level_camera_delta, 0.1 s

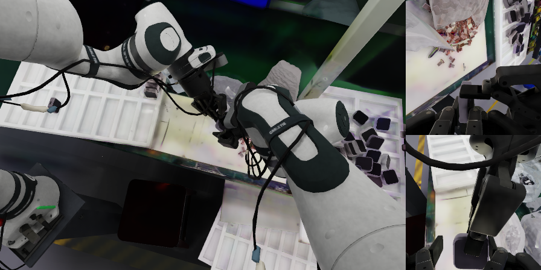R 53 690 278, -59 76 28, 43 0 91, 66. L 54 688 290, 53 66 -54, 62 -73 -28, 16. Camera 853, 0 94 34, 100 0 0

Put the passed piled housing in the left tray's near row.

R519486491499502499499 L459478513501500502485
